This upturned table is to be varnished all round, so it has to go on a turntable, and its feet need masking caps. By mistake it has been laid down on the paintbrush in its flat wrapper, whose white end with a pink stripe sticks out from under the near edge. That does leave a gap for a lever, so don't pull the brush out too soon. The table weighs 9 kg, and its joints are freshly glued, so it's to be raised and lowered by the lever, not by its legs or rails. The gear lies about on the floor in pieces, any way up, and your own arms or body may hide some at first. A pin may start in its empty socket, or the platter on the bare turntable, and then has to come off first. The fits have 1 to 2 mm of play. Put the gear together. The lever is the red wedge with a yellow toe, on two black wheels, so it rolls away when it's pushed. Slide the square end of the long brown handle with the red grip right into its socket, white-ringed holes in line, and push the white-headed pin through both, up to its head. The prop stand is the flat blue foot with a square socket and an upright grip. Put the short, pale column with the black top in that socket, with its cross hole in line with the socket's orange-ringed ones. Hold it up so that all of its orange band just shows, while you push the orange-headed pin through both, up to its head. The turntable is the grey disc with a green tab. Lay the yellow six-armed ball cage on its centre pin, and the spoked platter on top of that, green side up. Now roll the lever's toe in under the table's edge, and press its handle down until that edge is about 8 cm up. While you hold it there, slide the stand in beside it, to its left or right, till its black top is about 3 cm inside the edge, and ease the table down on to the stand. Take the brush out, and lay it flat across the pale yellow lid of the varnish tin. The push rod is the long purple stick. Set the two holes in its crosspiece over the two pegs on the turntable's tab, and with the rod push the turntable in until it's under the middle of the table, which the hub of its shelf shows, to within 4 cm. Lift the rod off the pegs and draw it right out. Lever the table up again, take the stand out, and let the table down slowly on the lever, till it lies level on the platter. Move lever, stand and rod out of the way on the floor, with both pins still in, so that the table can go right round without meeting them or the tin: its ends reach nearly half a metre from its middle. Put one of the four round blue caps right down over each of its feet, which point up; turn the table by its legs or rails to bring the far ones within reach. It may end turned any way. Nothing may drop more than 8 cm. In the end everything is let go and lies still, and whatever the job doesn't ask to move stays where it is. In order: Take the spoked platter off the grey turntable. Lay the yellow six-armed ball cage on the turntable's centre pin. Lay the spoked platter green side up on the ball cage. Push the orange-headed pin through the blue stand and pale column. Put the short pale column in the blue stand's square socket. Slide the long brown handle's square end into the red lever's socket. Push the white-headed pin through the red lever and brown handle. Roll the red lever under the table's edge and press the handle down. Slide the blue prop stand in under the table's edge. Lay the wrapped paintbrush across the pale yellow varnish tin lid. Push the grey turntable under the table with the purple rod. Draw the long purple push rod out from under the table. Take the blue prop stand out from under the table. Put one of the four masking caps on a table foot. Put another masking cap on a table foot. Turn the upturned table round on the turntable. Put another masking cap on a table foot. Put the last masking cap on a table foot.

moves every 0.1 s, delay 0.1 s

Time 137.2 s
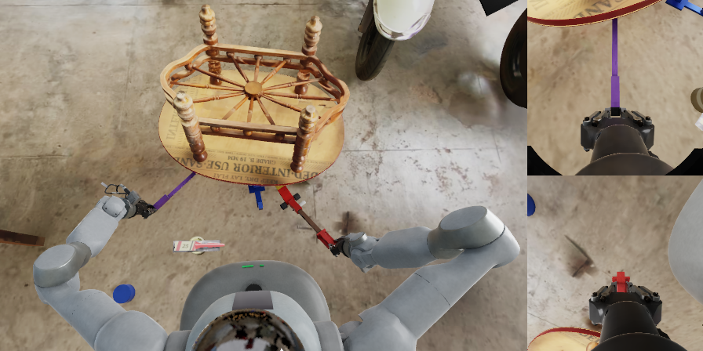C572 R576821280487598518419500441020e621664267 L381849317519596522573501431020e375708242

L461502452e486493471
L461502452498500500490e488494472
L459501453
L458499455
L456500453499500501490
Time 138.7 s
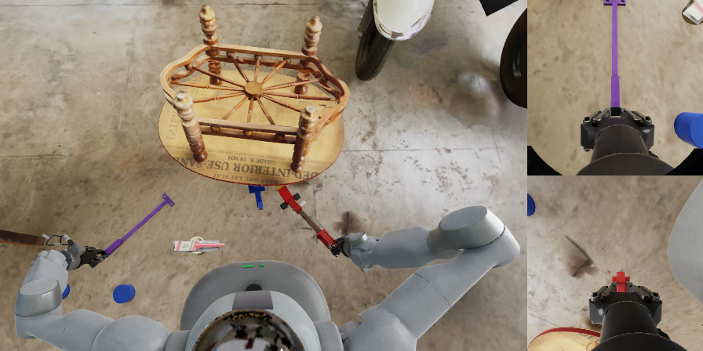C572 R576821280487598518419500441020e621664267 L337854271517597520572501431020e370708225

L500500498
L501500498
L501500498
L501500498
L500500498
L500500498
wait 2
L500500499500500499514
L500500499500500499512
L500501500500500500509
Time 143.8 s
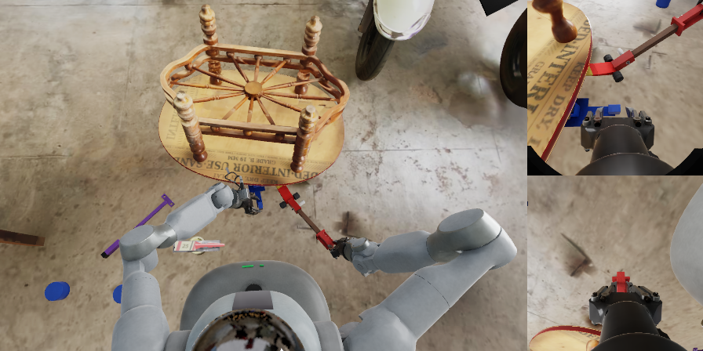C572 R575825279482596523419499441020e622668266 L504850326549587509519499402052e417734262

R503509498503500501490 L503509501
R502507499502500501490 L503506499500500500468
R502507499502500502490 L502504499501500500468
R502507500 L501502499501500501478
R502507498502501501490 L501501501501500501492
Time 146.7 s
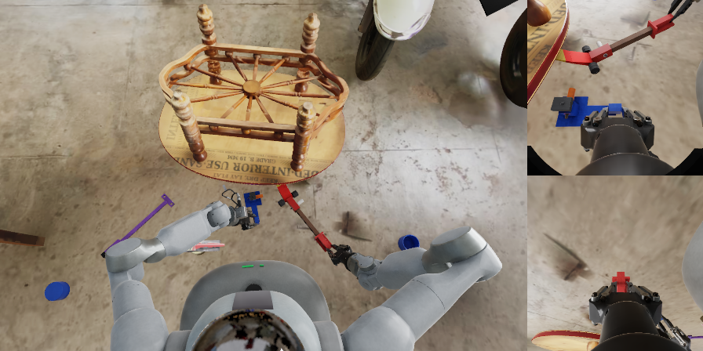C572 R576837278472589537419499442020e627684259 L495850309548587509520499402030e403733252

R502495501499500498490e506494492 L441475514
R502490501497500497490 L439477511e466479483
R502487501495500496490 L439480506e469481480
R501486500495500496490 L440482503
R500485501496500497490 L438487496
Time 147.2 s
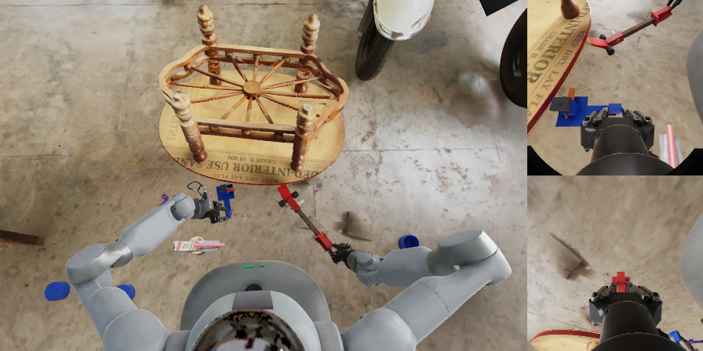C572 R576833278477592531419500441020e629680257 L464840313548587509520499402030e386722245

R500486501496500497490 L437489493
R500486501495501497490 L436491489
R499487501495501496490 L435494485
R499488502496500497490 L435497480
R499489502497500497490e501490498 L437498479e485488476
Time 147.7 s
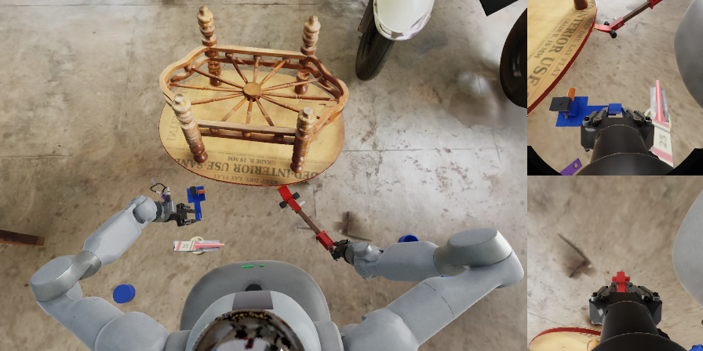C572 R576826279482595524419499442020e629672257 L431836308549587509519500402030e375712235

R500490502497500497490 L440502474e488491476
R499490502496500497490 L442505471
R499490502496500497490 L452512463
R499491502496500497490 L461517457
R499490503496500497490 L476525448
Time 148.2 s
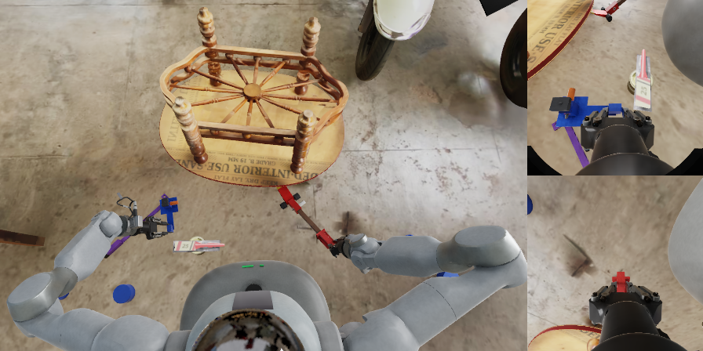C572 R575821280487598518419499442020e628667257 L405840292549587510519500402030e369707226

R499490503496500497490 L484530442
R498489503496500497490 L492528458
R498488504496500496490 L496524477
R498488504495500496490 L499512497
R498488505495500496490 L501504498
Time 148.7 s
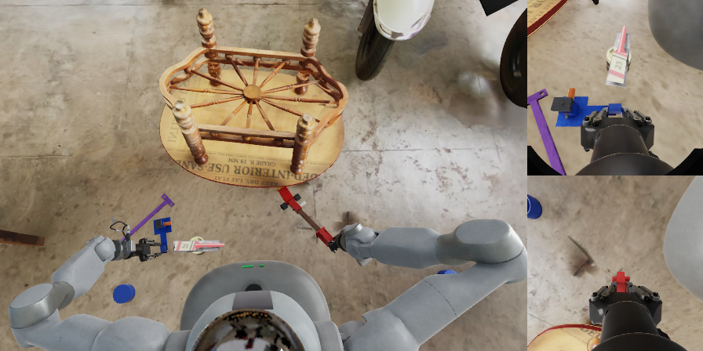C572 R574815282492599510419499442020e626663260 L401852275549587509520499402030e369709221

R498488505495500496490
R497488505495499496490 Le501503497
R497489505496499496490e492494508 Le501503497
R497490505495500496490e491493509
R497490505495500496490
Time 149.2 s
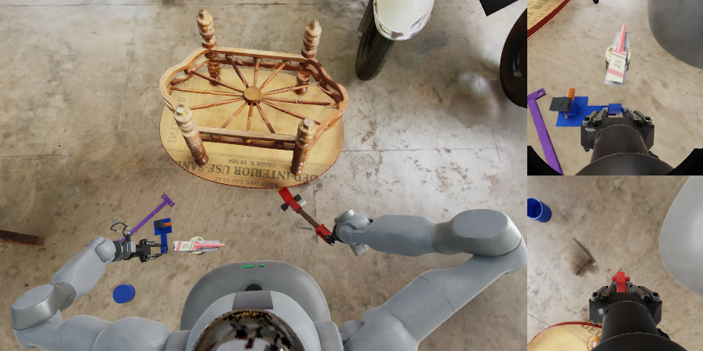C572 R571808285498600502419499442020e621658265 L400852275549587510520500402030e369710220

R498490506495499496490
R498492505496499496490
R499493504497500497490e480487516
R499495504497500497490e478485517
R501495503496499497490
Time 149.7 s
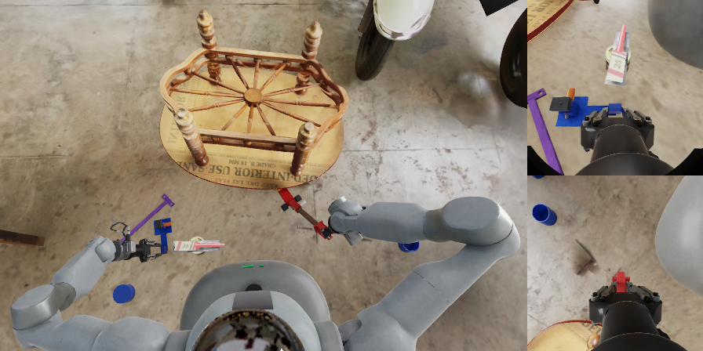C572 R569804288502600495418499442020e614653271 L400852275549587510520500402030e370710220

R500495504497499497490
R498495504497500497490e479488513
R496494506497500497490e474485515
R498493507497499497490
R497493507497500497490
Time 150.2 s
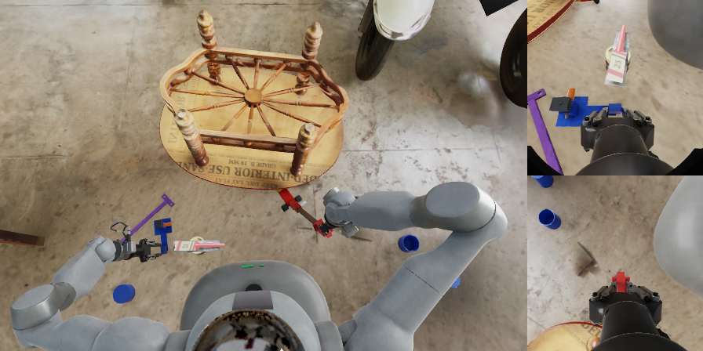C572 R568801290507599489419499442020e604648278 L400852275549587510520500402030e370710220

R496493507497500497490e472486513
R494491510497499497490e464483516
R495490511496499496490
R497494508497500498490
R499499505e490496504
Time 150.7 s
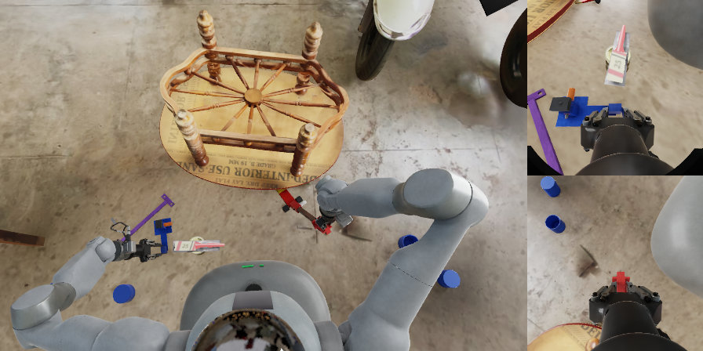C572 R566797293512598482419499442020e594643283 L400852275549587510520500402030e370710220

Re494497502
hold
hold
hold
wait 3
R510500487 L500500500500501500514
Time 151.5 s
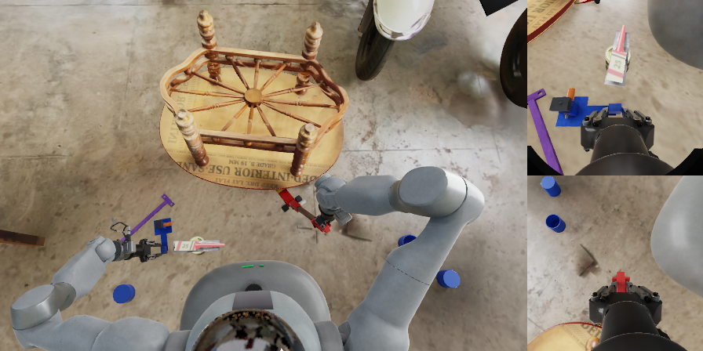C572 R566798293511598482419499442020e592642283 L400852275549587510520500402030e370710220

R519500475 L500500500500501500512
R525500466e509489490 L500500501500500500509
R525500465e507489491
R526499465 L492488500
R525500465 L485476498
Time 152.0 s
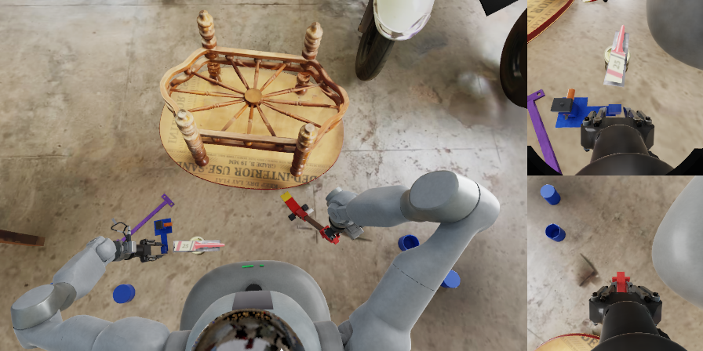C572 R576798280511598483419499442020e597639279 L401851275549587509519499402040e369708220

R524500465 L479470498
R524500465 L482470498
R524500464 L492482499
R524501464 L497493500
R524501464e532503474 L502499501
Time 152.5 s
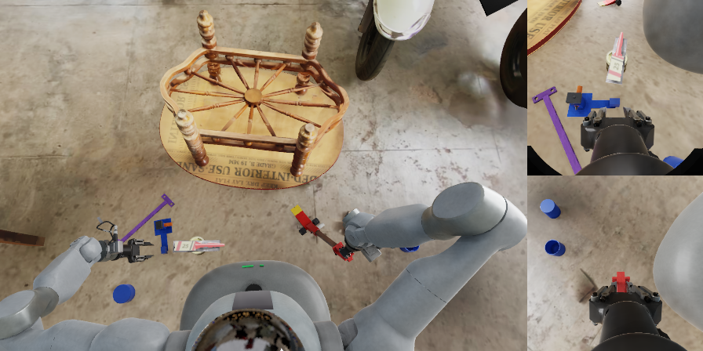C572 R588798264511598483419499441020e606637271 L393841274548587509519500402040e365700217

R524500464e534504470
R517499470499501500490
R512498477498501499490
R503496492497500498490e508501492
R497493502496500497490e503501498
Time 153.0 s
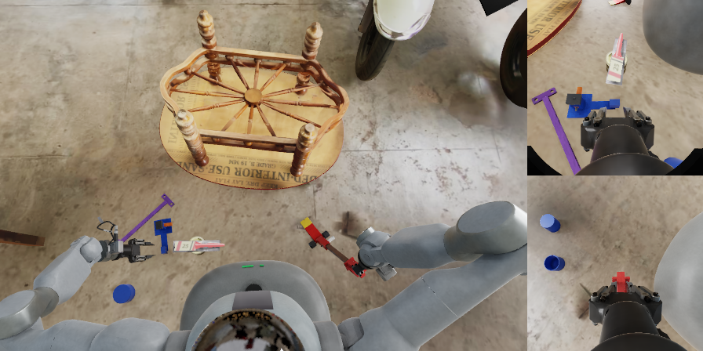C572 R597797251514597480419500441020e614637263 L393840274549587509519500402040e365700217

R492496507
R494499507
R497500503
R498500502
R498500502
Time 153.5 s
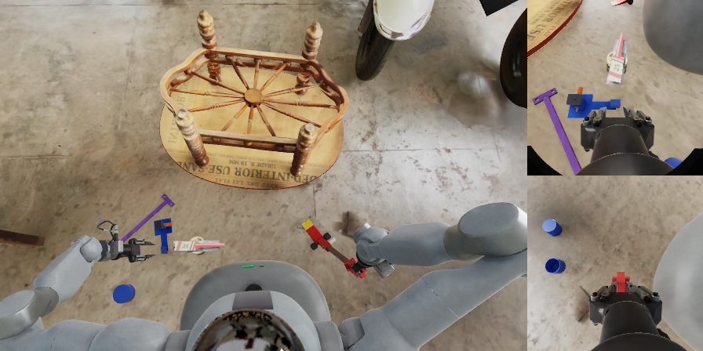C572 R595795253515596478419500442020e615637263 L394840274549587509519500402040e365700217

R498500502
R498500502
R498500502
R498500502
R498500502
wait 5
R500500500500500500515 L473502502497499509540
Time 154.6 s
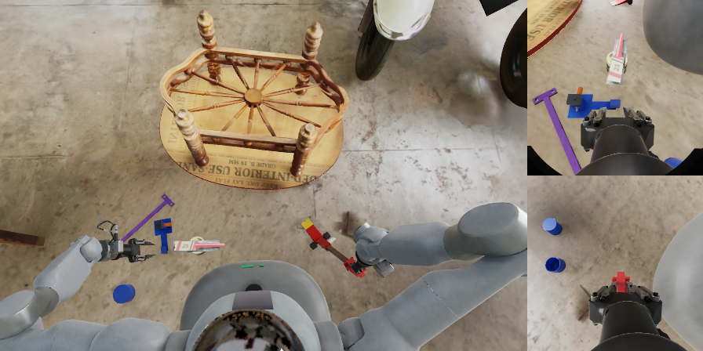C572 R595795253515596478419500442020e615637263 L394840274549587509519500402040e365699217

R500500500500500500515 L446504504493499518540
R501500499500500500513 L434504499493499522540
L435506492494499522526
R498483503 L438507480494500521515
R496465506 L440506479495500520506
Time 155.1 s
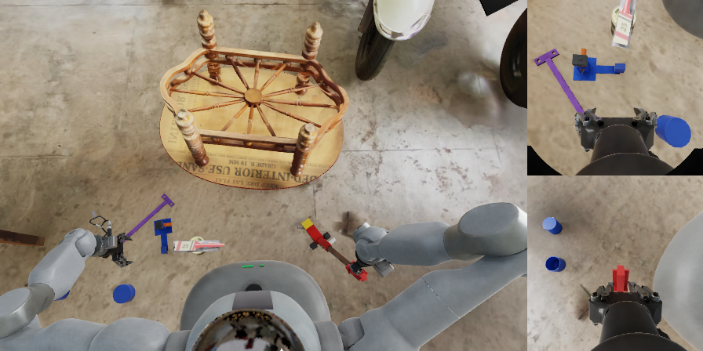C572 R594793254515597478419500442034e613635263 L364844271515599499521496402095e364697218

R509469512499495496540 L439504475495501520500
R524482513498491492540 L440503474496501520500
R542504519497486487540e467501533 L440500472496501520500
R553520524496483485533e462519549 L440498468496502520500e499500491
R556532524494482484522 L441497466497503519500e499500489
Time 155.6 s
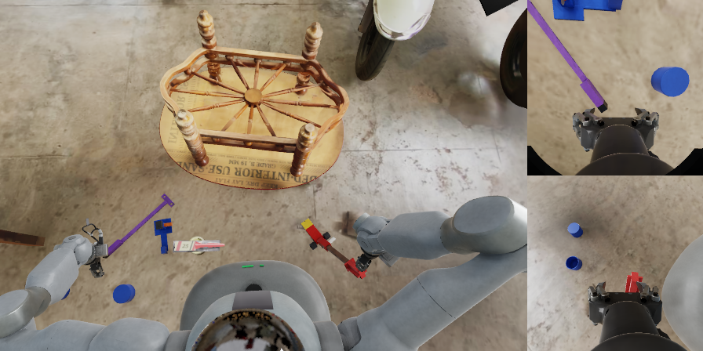C572 R608789261533592479431508428084e604633269 L333845258479597492521496402096e364696217

R553537525494483484512 L442496466497502519500
R551541524494484485500 L444495463497503519500
R549542524494485485500e465562538 L447496460498504519500
R549543524493486485500e463567533 L451498452497504518500
R548544525493485486500 L452499450497505518500
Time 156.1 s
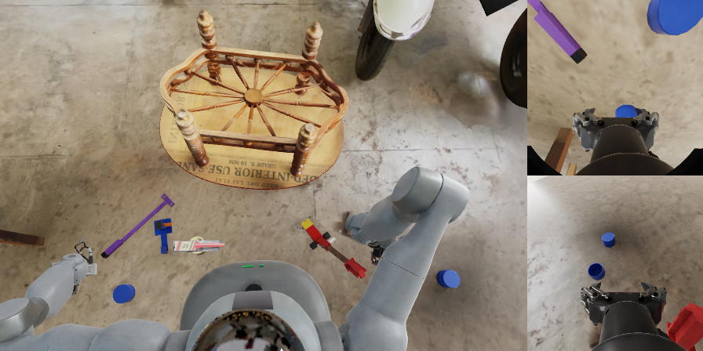C572 R632810271560577481456511411096e590661288 L305842241447584491516500401096e364697213

R548546525493487486500 L474501469498503510500
R546547522492488486500 L492501487499501503500
R543549524493488487500 L498499502
R541550524493489487500 L499499502
R540552524493490487500
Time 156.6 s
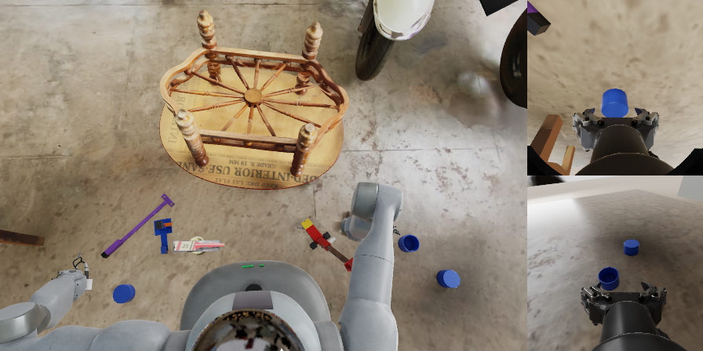C572 R654835278579559484477503403096e578698290 L299843233440579491513500401096e364699212

R538553526494490488500e494592455
R523530522498493493500e502553468
R509508514502498497500
R504496509
R503497501
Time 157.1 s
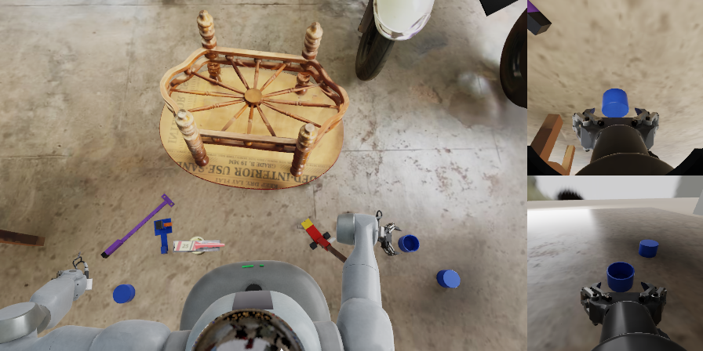C572 R663848285586550488486500401096e575724279 L299843233440579492513500401096e365700212

R503498499
R503499499
R502499500
R502498500
R503498500
R503498500
R503498500
R502498500
R502498500
R502499499
R502499499
R502498500
R502498500
R502499499
R502499500
R502498500
R502498500
R502499500
R502499500
R502498500
R502498500
R502499500
R515506498500501500500 L491512498
R528513496 L482524496
R531511496 L481524495
R525506500e519516479 L483515496
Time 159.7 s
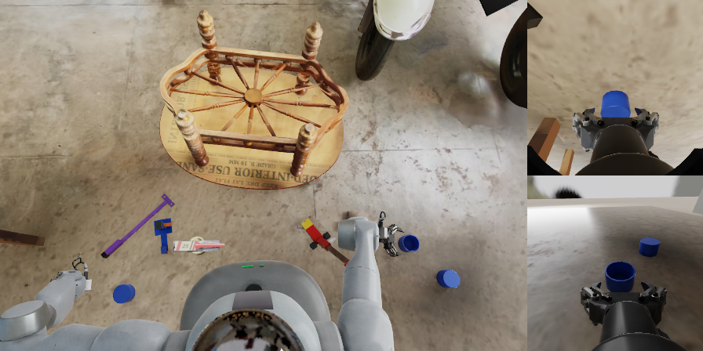C572 R670853282585551486485499401096e578729275 L295850232440580492513500401096e367705213

R515503504e516509485 L487507499
R510503499 L492505500
R506502498501501500469 L497504501500500500469
R504500500501501499469 L499502501500500499469
R503499500500501499476 L500501502500500499477
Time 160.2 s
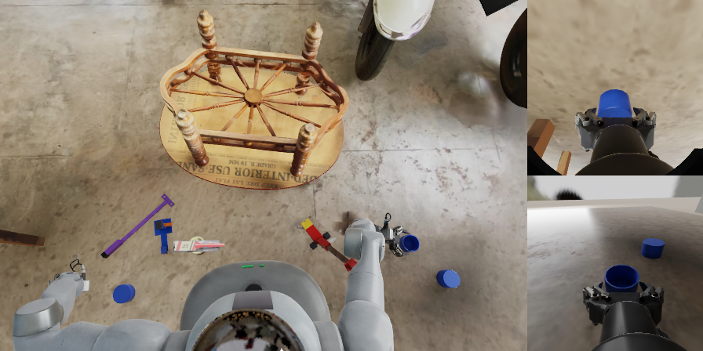C572 R674854283586550487485500401074e582733269 L291852231440579492514500401075e370711214

R502499500500500500491 L500501502500500500491
R501499500500499500491 L500501501500500500491
R501500500500500500491 L501501501500500500491
hold
hold
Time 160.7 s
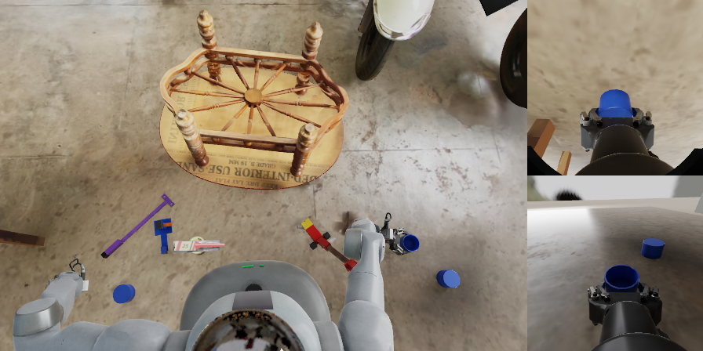C572 R674854283586550487485500401074e582731271 L290852232440579492514500401075e369710214

hold
hold
R500479500 L501482503
R499460501501499500490 L500463505501501500490
R493447509507500500490 L493462525503506499490
R485447509510500501490 L493474543505511498490
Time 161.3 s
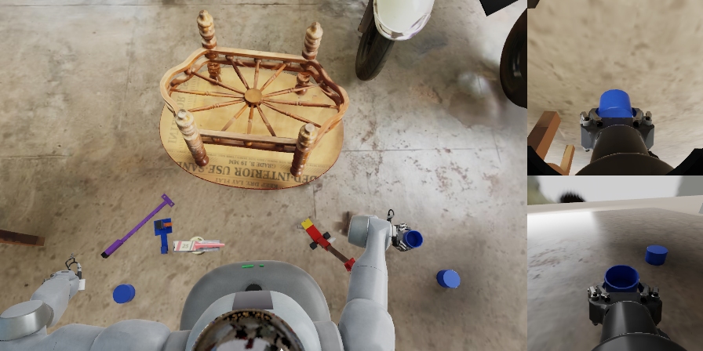C572 R674841289587550493488506401074e584716280 L288841235439579494510501401075e366703213

R477447514513499502490 L495484562507514496490
R475445522516497502490 L488484567508515497490
R477443524516496501490 L483480569509515499490
R477444523516497501490e499443511 L486480567508515499490
R477444523517497501490e495447508 L495482567508515498490
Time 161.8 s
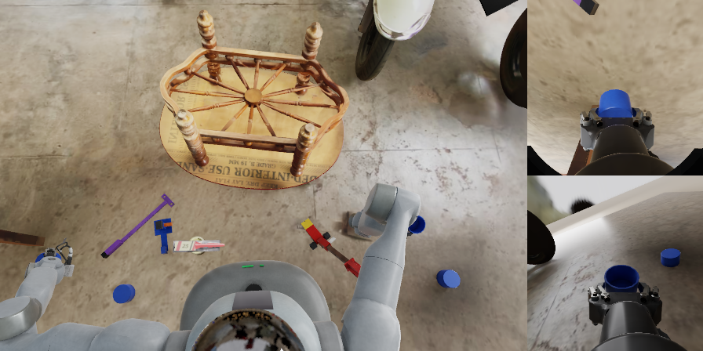C572 R663813303585551513492536407074e588684290 L286833268446581521483514403075e364698215

R476443527517496501490 L498480567509515498490
R475444528517496502490 L502478565509515498490
R475445528518496503490e496453498 L505477565508515499490e503507507
R472447527519496505490e495455496 L511476565508516499490e503508508
R471446529520495504490 L515476565509515498490
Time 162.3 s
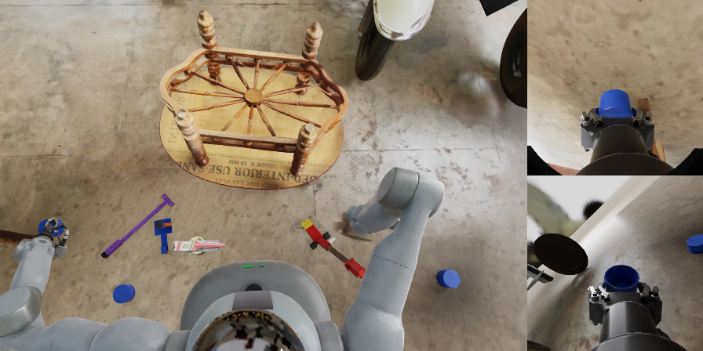C572 R650785320581545536497566425074e588660290 L290823302459578547456528415075e366700220

R469447529521494507490 L518475561508515498490
R467450528522493509490 L522473561508516498490
R465451528523492511490 L526472558508517499490
R463453527524492513490e529474475 L528471555507516499490
R461453528525491515490e534480473 L532471552507516499490
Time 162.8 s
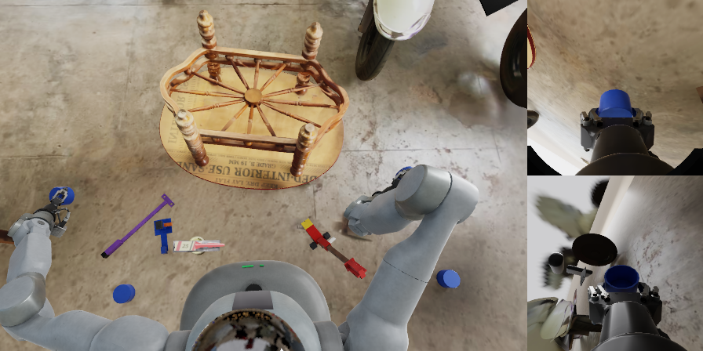C572 R633757338568535564493590458074e593642283 L304810332479572566434540436075e367701227

R460456527526490517490 L534469551507517500490
R459458527525488518490 L537469547506517500490
R459459527524487519490 L539467547507517499490
R459459527523486521490e533501475 L542466545507517500490
R458461526522486522490e536507474 L543467543506517500490
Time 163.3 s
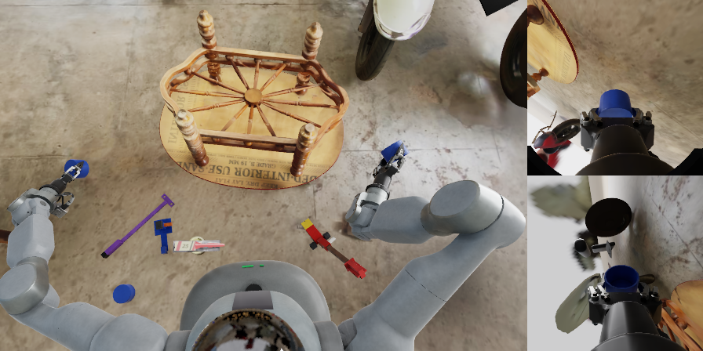C572 R611735354540517590468595496074e606637272 L324794356502563578419546464075e369700235

R461463524520485524490 L546465541506518500490
R459463525519483524490 L546465539506518501490
R461464526517482524490e530517477 L546464534506518502490
R459467525515480525490e532525477 L547463533505519502490
R463472522513479526490 L550462530505519502490
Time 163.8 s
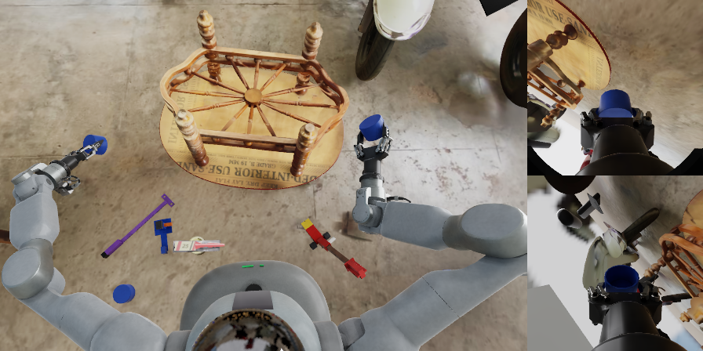C572 R587718367504496600429570506074e619645262 L349777374528556578411546499075e372697245

R462475521512478525490 L550460528505519503490e508493521
R461483518510477524490e516539495 L551460522505520504490
R460489515508476524490e537581469 L553456522505520504490
R475493509506482520490 L555458518504521506490
R486488507506485517490e528597450 L557459516504522506490
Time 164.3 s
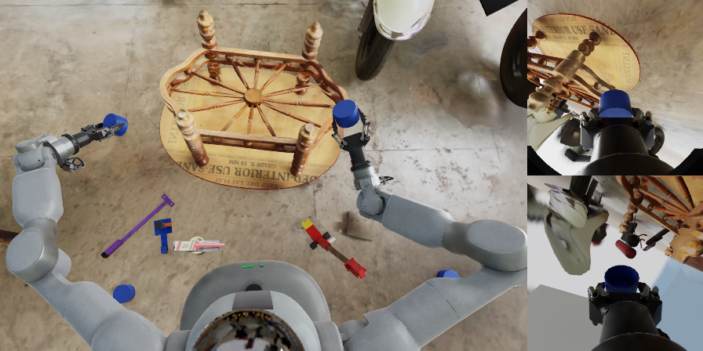C572 R565715374470480593410538480074e629667255 L376757384550554568414538534075e376691255

R488488507506485516490e515600450 L559461512503522508490
R488490506506484516490e503607451 L558462509503522510490
R480501502504475521490e480636447 L561464503502522511490
R474513498503467526490e455651454 L565467500501522513490
R472525494501461532490e430657466 L568471496500521515490
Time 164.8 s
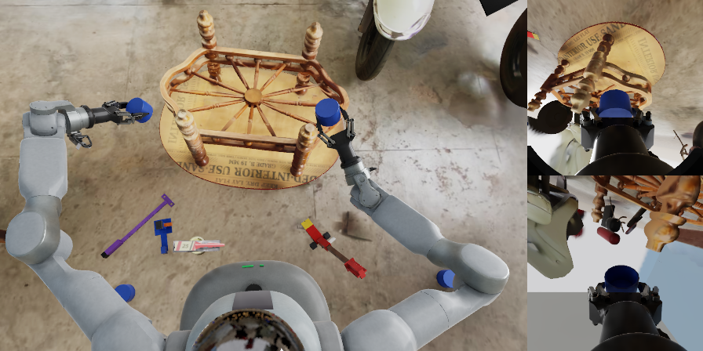C572 R547716375451472583413524457074e629699246 L406740386562563547429521567075e381680264

R478538489499457537490e411648483 L570474495500520516490
R503536488499468532490e419621482 L571480493499519518490
R519532487499479527490e431595480 L572483493499517519490
R526526487499488520490e449567480 L545489495500510511490
R524517493499497513490e469538486 L517495497500504503490
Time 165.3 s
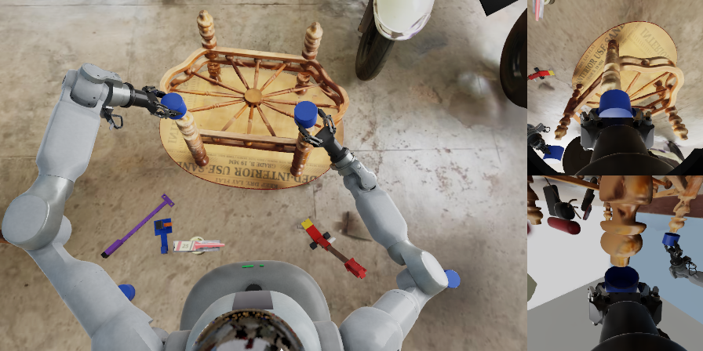C572 R538724372432457560433502426074e613729244 L439730383554579529449503586075e386669271

R514502503500502505490 L493503499
R502492503 L495502500
R500495501
R500498500
R500497500
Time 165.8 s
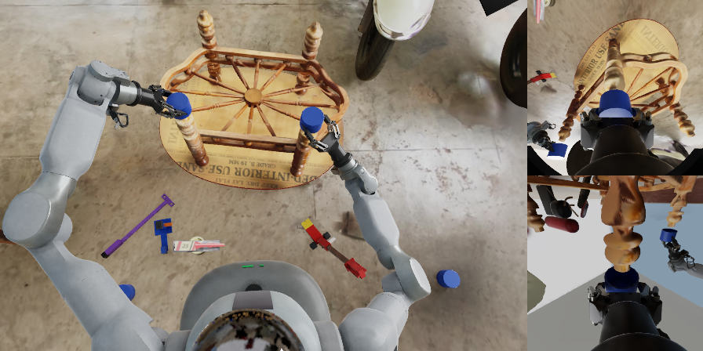C572 R542726372435454561432499427075e607737241 L437731383553580529448504585075e387668271

R500497500
R500498501
R500498501
R500497501
R500497500
R500497500
R500497501
R500497501
R500497500
R500497500
R500497501
R500497501
R500497500
R500497500
R500497500
R500497501
R500497501
R500497500
R500497500
R500501500 L500502500
R500504500 L500505499501500500490
R500505500e488512495 L500506499
R500506500e484515494 L502506499
R502505501 L504505500502500499490
R501504501500501500490 L503504500
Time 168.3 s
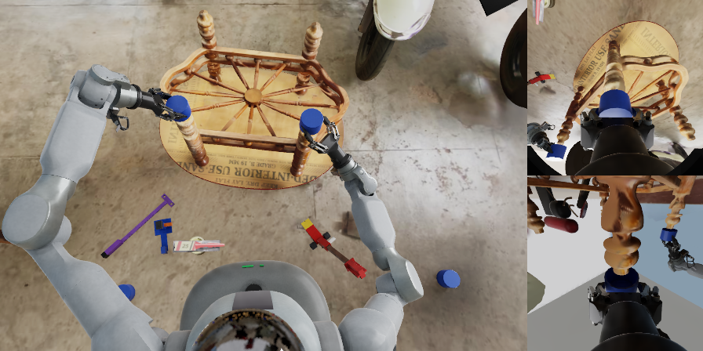C572 R542728372435454561432499427075e603741240 L437734382553579530447503585075e386670270

R500505500 L502505499
R500507499e484513495 L503504500
R499507499e480515495 L503505500
R502504502 L501505501
R502504502 L502505501
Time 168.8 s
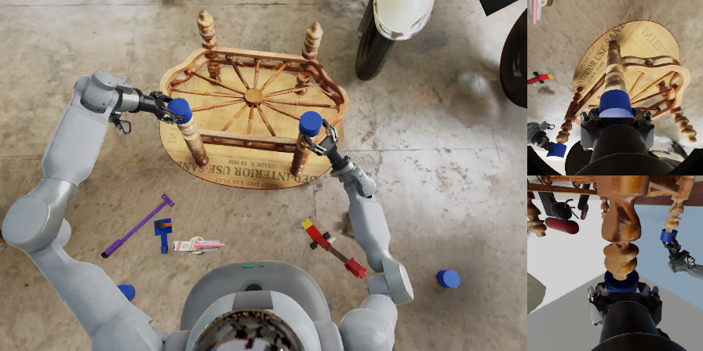C572 R542731372435454561432499427075e597745238 L437737382553579530447503585075e385671269

R501505501 L502504501
R500505501e484510499 L502504501
R499505501e480511498 L502505501
R502504502 L502505501
R501506501 L502505501e500497500
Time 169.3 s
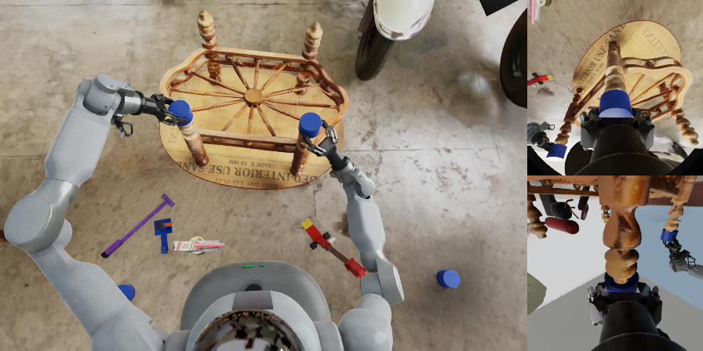C572 R542734372435454561432499427075e592747239 L437741382553579530447503585075e385672269

R500507500 L502505502e500497500
R500506500e486507500 L500505501
R500505501e483508500 L502504502
R502504502 L502506502
R500506501 L502506501
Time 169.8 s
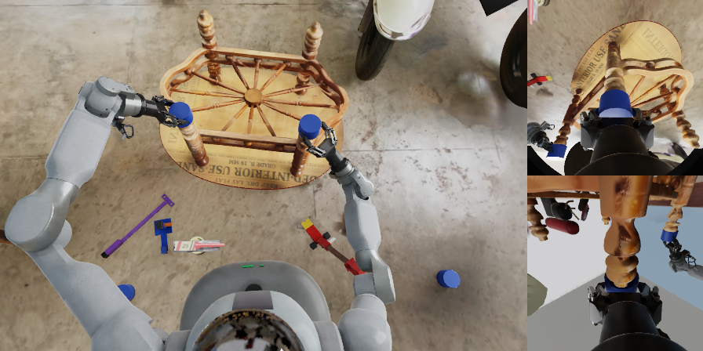C572 R542737372435454561432499427075e588750239 L437743382553579531447503585075e385672270

R499507501 L502506501
R499506501e487505502 L502507501
R500505501e485505502 L502507501
R501504501 L501507501
R500507501 L501507501
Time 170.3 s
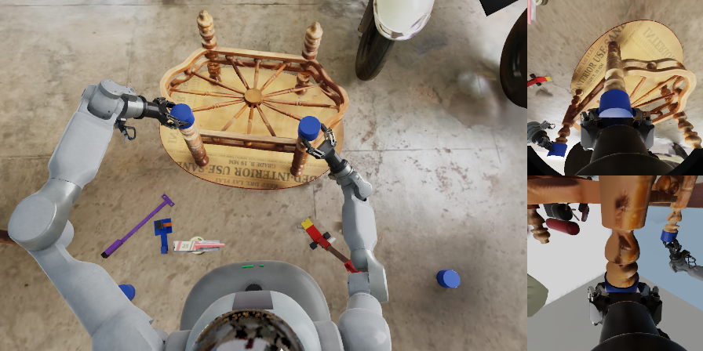C572 R542741372435454561431499427075e584751240 L437746382554579531447503585075e385674270

R499506501 L501507501
R500502501 L501504501
Re494502501 L501502501
Re494502500 L501502501
L501502501
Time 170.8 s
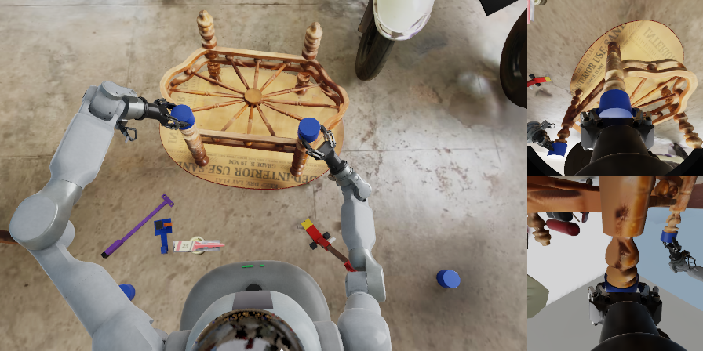C572 R542742372435454561431499427075e582751240 L437747382554579531447503585075e386674270

hold
hold
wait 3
R500500500500500499523 L501502500500500500523
R500500500500500499523 L501501500500500500523
R500500500500500500518 L501500500500500500518
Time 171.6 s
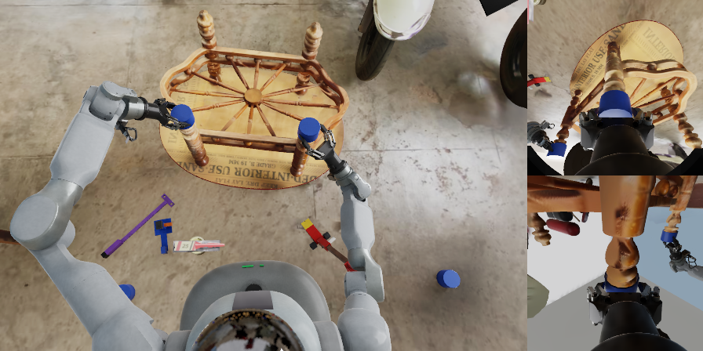C572 R542742372435455561432500427091e582752240 L437748382553579531447503585092e385675269

R500500500500500500506 L501498500501500500505
R514509488 L502504502505496495500
R527518476e504504484 L504511504509493491500
R539526470497502500500e509506471 L502518501510492489500
R542526471494504500500 L506516501511492489500
